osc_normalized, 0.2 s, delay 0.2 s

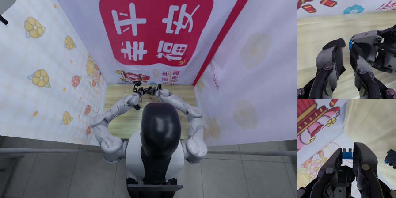R 584 60 127, 52 67 -53, -65 -10 -75, 16. L 566 93 157, 71 -36 -60, -22 -93 29, 8. Camera -7 28 1303, 38 1 -92, 1 -100 -1

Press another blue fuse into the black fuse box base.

[0.004, -0.007, -0.005, 0.000, 0.000, 0.000, 0.85, -0.001, 0.004, 0.001, 0.000, 0.000, 0.000, 0.89]
